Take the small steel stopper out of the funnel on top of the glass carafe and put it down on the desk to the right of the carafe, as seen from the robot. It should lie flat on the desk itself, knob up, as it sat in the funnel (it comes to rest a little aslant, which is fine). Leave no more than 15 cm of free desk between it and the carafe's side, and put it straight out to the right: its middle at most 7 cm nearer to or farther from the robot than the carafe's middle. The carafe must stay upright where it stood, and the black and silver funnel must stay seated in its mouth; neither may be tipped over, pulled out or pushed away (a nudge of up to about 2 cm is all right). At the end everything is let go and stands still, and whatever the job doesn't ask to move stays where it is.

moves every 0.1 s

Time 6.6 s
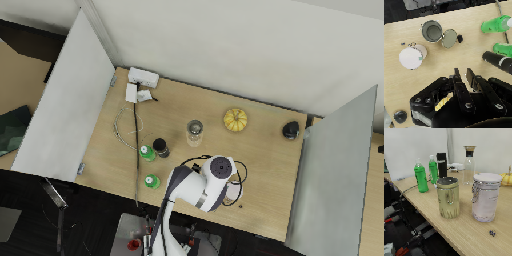C575 R511800282490600501411491546020e462733174

R494503547
R492503552501502498500
R493501542
R493502544500502499500
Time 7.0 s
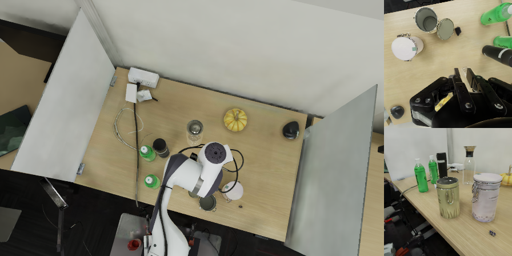C575 R510803293493600501411494545020e464733183

R493502546500502499500
R493503552500502498500
R493502543
R493503545
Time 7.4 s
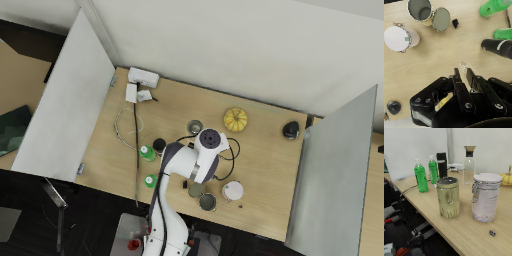C575 R508805304496600500411496545020e465734192

R494503547500502499500
R493503552501502498500
R494501543
R493503545
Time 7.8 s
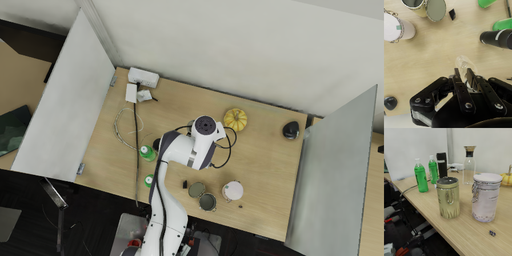C575 R506807315498600499411498545020e467736202

R494503545500503499500
R494502545
R494502543500502499500
R494501537
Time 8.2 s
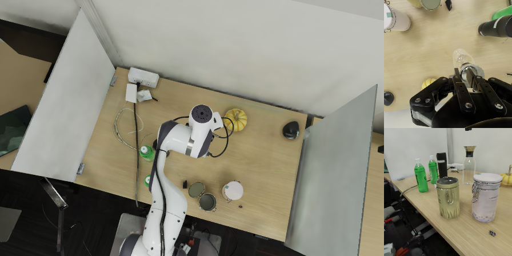C575 R505809326500600500411500545020e468739211

R494500531
R495498525
R495496520
R495496517
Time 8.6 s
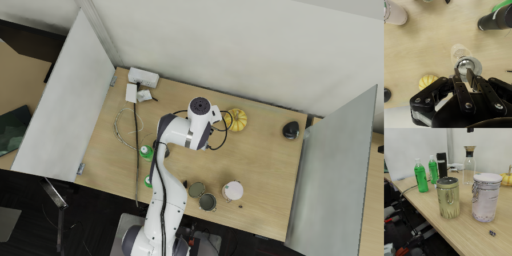C575 R505811333501600499411501545020e469742218

R494496515
R493496514
R493497514
R493497513
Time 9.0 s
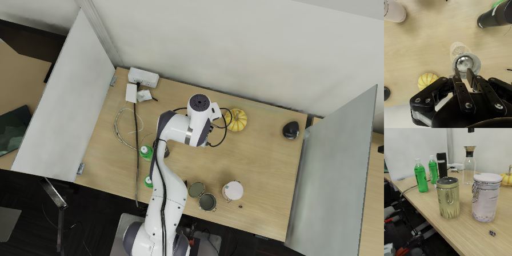C575 R505811335501600499411501545020e469744220

R493497511
R493496508
R493496506
R494495504
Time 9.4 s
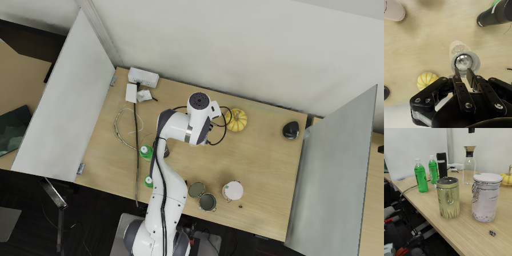C575 R505811337501600499411501545020e469745222

R494495504500503502500
R494495504500503502500
R495496504
R497498503
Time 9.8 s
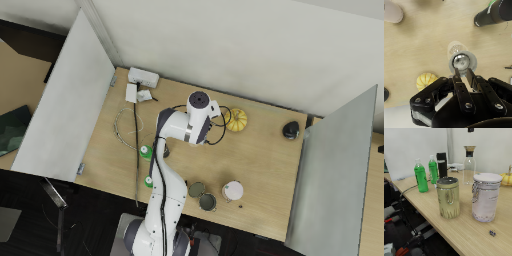C575 R504810337500600499412500547020e469745222

R499500502
hold
hold
hold
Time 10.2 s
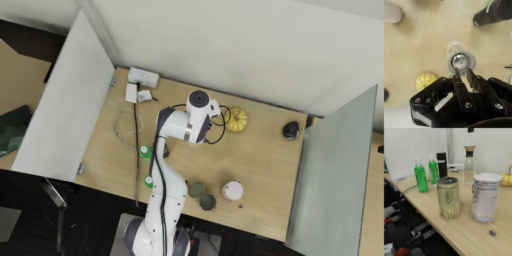C575 R503810338499600499412500547020e469745223

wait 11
R497512503
R494526508
R493539510
R494548512
R497549510
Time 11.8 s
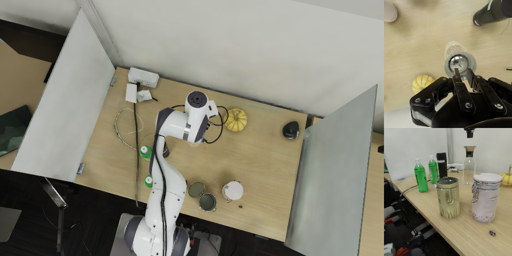C575 R502819340499600498412500547020e469746225

R498544507
R499536504
R499529502
R499521501
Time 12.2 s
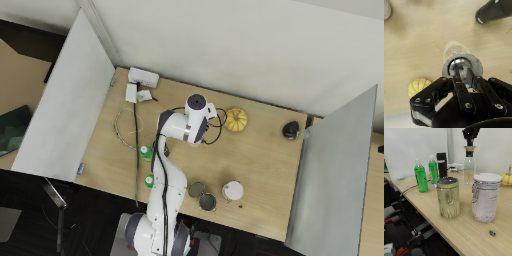C575 R502830341499600498412500547020e469748227

R499516501
R499510502
R499507502
R499505503
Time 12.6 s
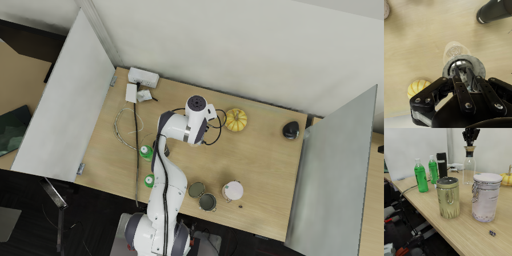C575 R502832341499600498412500547020e469748227

R499505503
R499505503
R499505503
R499505502
R498504501
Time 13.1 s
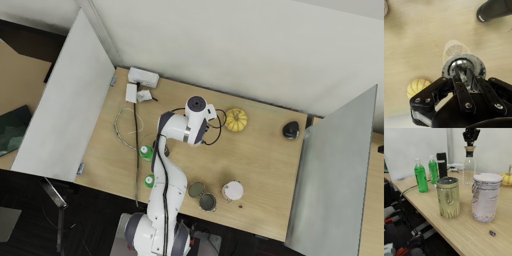C575 R502832342500600499412500547020e469748227

R498502500501500500479
R499502499500500500479
R499502498500500500481
R499502497499500500495
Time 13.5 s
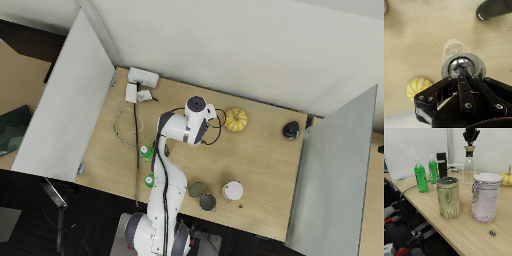C575 R501832342500600500412500547005e469748227

R499502497499499500495
R499502497499499500495
R499502497
R499502497
R499502497
R499502497
R499491497
R499480497
R501461496
R504443496
R505448497
R506462498
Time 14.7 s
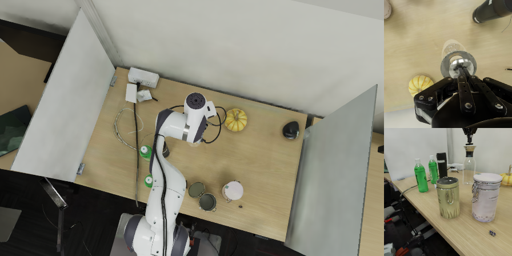C575 R500822342499600500412499547005e469747226

R507479498
R507490498
R507494498
R506496500
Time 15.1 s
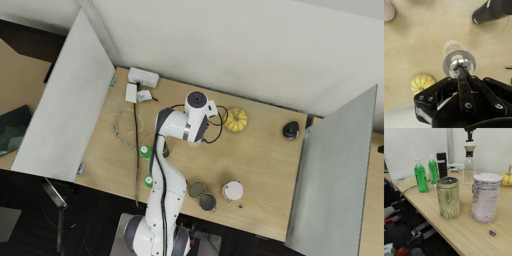C575 R501818341499600499412499547005e469747225

R504498501
R502500502
R502501502
R502502502
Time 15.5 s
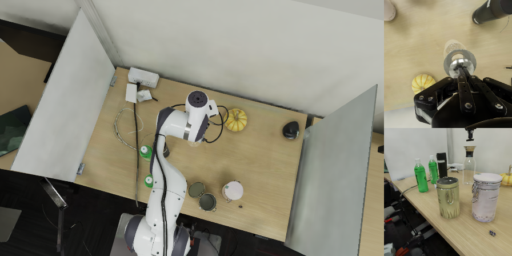C575 R502818341499600499412499548005e469747225

R501501501
hold
hold
hold
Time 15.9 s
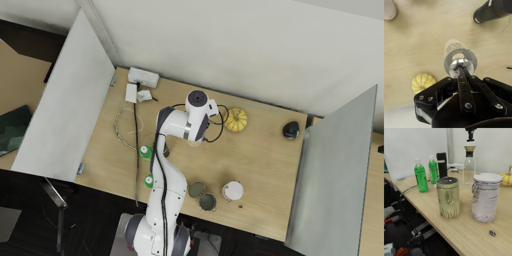C575 R502818341500600499412500547005e469747226

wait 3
R514499495
R528499491
R531499490
R538502488501501501495
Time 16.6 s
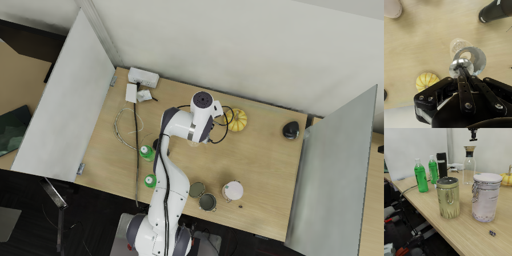C575 R509818339500600499411501546005e471747226

R541504488
R541506488502501502495
R541513489503501503495
R540519490503501504495
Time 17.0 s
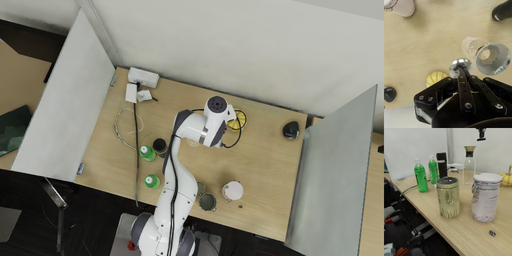C575 R523819335501600498411502546005e474748225

R537523492504501505495
R533530494504501505495
R530534495505501505495
R527536496505501505495
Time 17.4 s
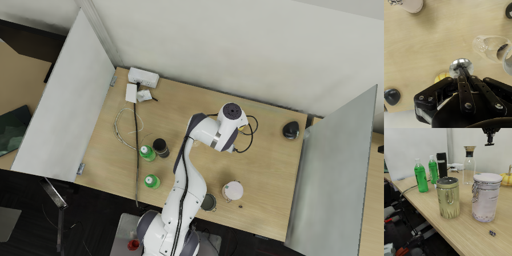C575 R534827331499600499411500546005e478749226

R521541497505501505495
R518544498505502505495
R514545498505502505495
R510547499505502504495
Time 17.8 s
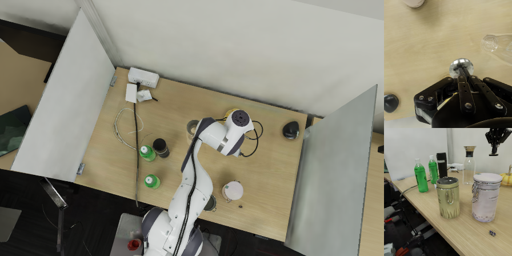C575 R541839330497600500411497546005e481752228

R507548499505502504495
R505547500505502504495
R502548500505502504495
R500548501504502503495
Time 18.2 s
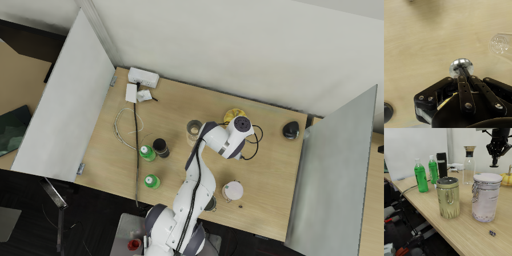C575 R543854329495600501411495545005e483755231

R499547501504502503495
R498548502504502503495
R497549502504502503495
R498548501504502502495
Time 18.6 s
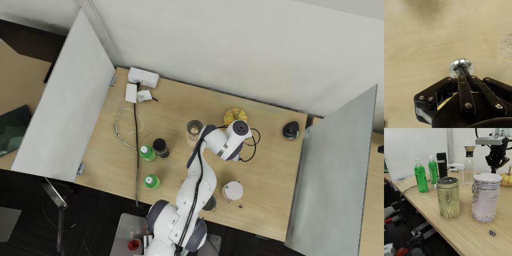C575 R543868329495600501411495545005e485759234

R498544501504503502495
R498538501504503502495
R498531501504503503495
R499524501504503503495
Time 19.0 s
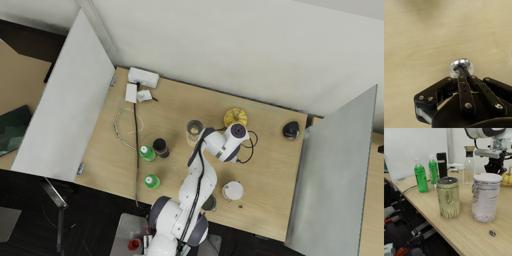C575 R543880329495600501411495545005e486763238

R499515501504503502495
R500512501504503502495
R499510501504502502495
R499511501504502502495
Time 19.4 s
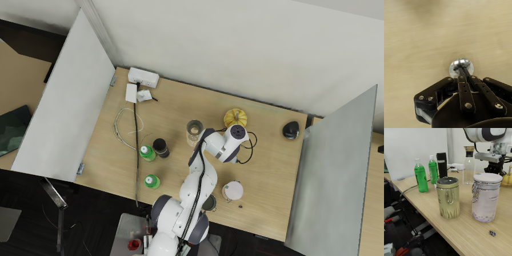C575 R543884329495600501411495545005e487765239

R499512501504503502495
R499512501504503502495
R499511501504503502495
R499510501504503502495
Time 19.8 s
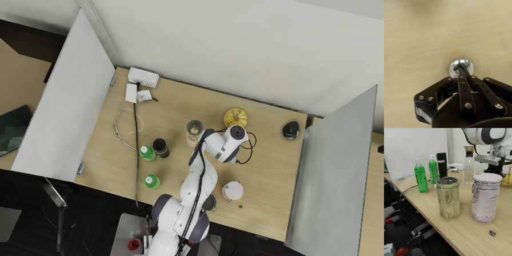C575 R543887329495600501411495545005e487766240

R499509501504503502495
R499506500504503502495
R499504500504503502495
R499502500504503502495
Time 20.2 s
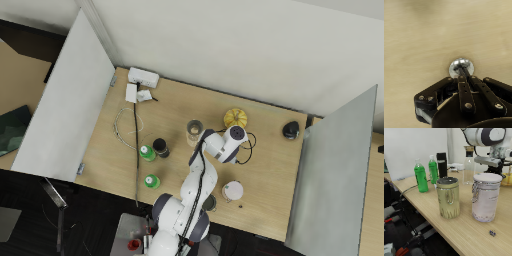C575 R543888329495600501411495545005e487767240

R499502500504503502495
R499502500504503502495
R499501499503502502495
R499500498
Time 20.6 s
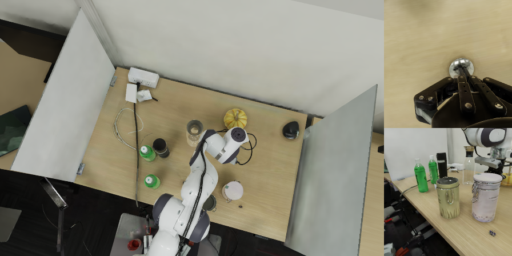C575 R543888330493600505412492547005e488767240

R498500497
R497501497
R497501497
R497501497
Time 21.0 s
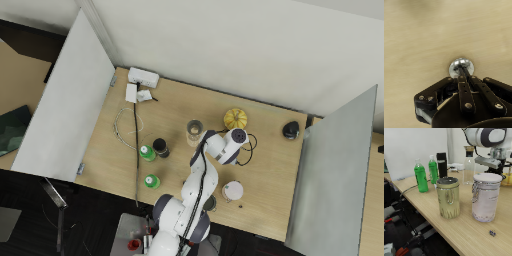C575 R543888330493600506412491547005e488766239

R497501497
R498501498
R498501498
hold
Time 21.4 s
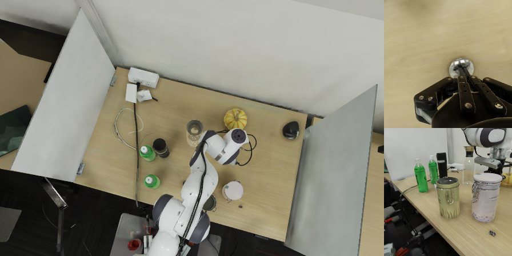C575 R543888330493600506412491547005e488766239

hold
R499501499499500500519
R499501499499500500519
R499501499499500500519
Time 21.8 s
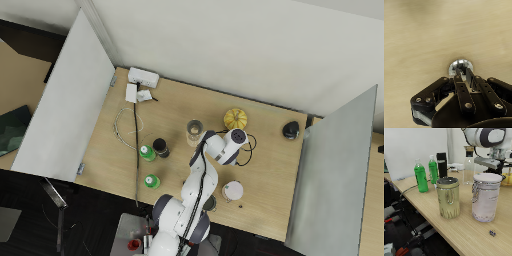C575 R542889329493600505412491547021e488766239

R501499501500500500506
R501499501
hold
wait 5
R501487501500500500540
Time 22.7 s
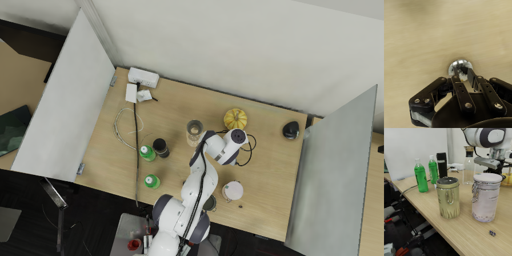C575 R542889329493600505412491547025e488765239

R501474501500500500540
R501452501500500500540
R502433501500500500540
R502419500499500499535
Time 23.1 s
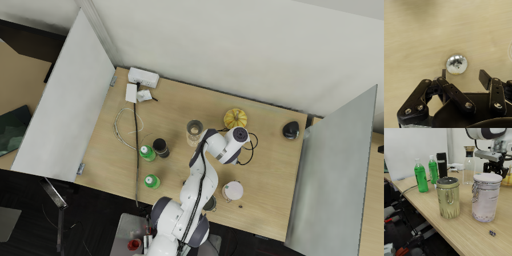C575 R542877330491599506412489547073e487761236

R502414499499500498521
R502415498499500498508
R503418498498501497500
R504427498497502496500
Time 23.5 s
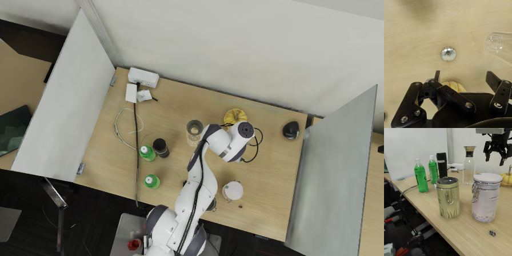C575 R541852330489599508412487545088e484753229

R505435499497502496500
R506458500497502496500
R507478500497503496500
R508493499497503496500
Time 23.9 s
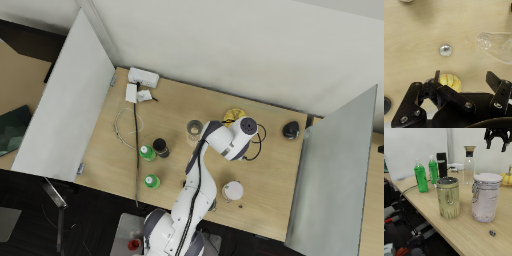C575 R541838330489599508411486544088e482750226

R508500499496503496500
R507500499496503496500
R507500500497502495500
R506500502498502496500
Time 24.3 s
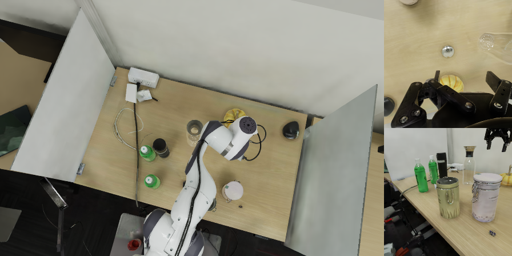C575 R542838329491599506412489546088e482750226

R505499503499501497500
R504500503
R503500503
R502501502
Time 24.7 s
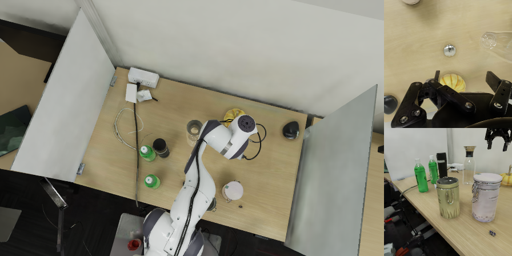C575 R543838330493600505412492547088e482751226

hold
hold
hold
hold
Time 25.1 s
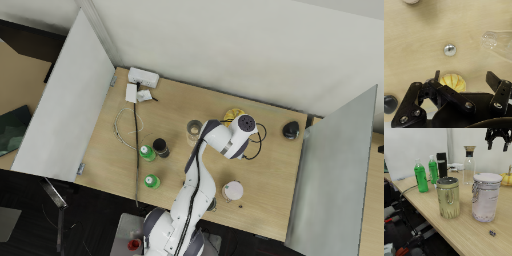C575 R543838330493600505412492547088e482751227

hold
hold
hold
hold
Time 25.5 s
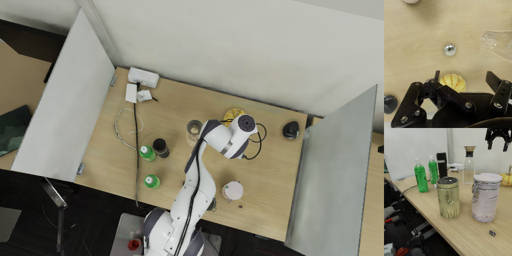C575 R543838330493600505412492547088e482751227

hold
hold
hold
hold
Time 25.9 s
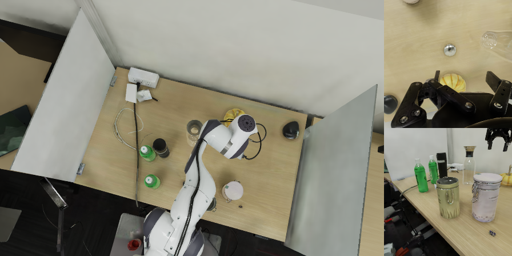C575 R543838330493600505412492547088e482751227

hold
hold
hold
hold
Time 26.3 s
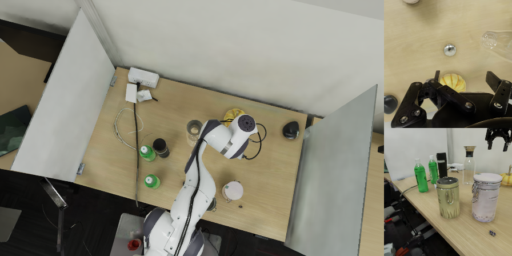C575 R543838330493600505412492547088e482751227

done
